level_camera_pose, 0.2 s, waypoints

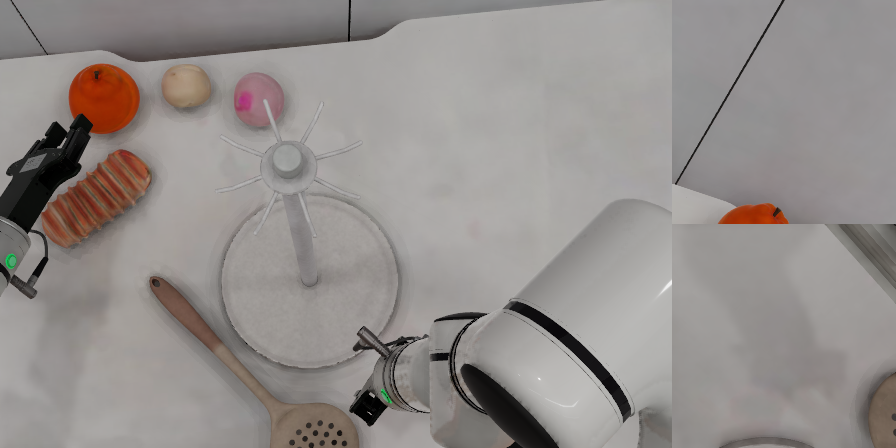R 41 887 90, -15 99 7, -58 -3 -81, 32. L -284 832 344, 27 35 90, 82 -57 -2, 34. Camera 1000, 0 96 28, 100 0 0
R510722272485599507442497419032 L429708336527535590582443498034

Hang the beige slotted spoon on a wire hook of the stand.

R525721273485599507449498414033 L431712331530553579582443507034
